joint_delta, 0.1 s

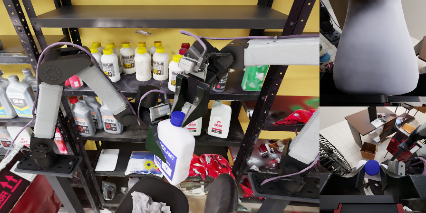R joints 61 85 72 -45 -71 -59, 21 -49 131, -74 60 -28, 62 78 4, 41. L joints -67 115 51 48 73 8, 12 -38 -7, -77 -63 -8, -64 76 11, 59. Camera -381 -48 460, 80 10 -59, 12 -99 -1

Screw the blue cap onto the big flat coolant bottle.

R505485464575534569494 L498493489538474484459
